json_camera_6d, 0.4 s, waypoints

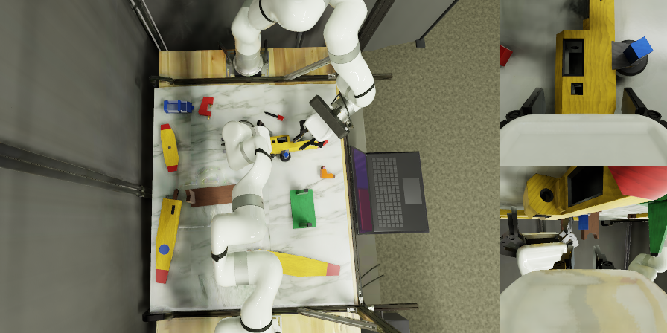R 183 -85 1216, -77 62 15, 61 78 -14, 27. L 85 -87 1288, 49 8 87, 14 98 -16, 87. Camera 1284, 0 -17 -98
{"right": {"position": [0.183, -0.085, 1.216], "rotation": [0.202, 0.012, 0.979, 0.608, 0.782, -0.135], "gripper": 0.027}, "left": {"position": [0.085, -0.087, 1.288], "rotation": [0.863, -0.202, -0.464, 0.140, 0.976, -0.164], "gripper": 0.087}}

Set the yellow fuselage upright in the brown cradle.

{"right": {"position": [0.183, -0.085, 1.216], "rotation": [0.202, 0.013, 0.979, 0.607, 0.783, -0.136], "gripper": 0.028}, "left": {"position": [0.091, -0.085, 1.298], "rotation": [0.863, -0.201, -0.464, 0.137, 0.976, -0.167], "gripper": 0.088}}
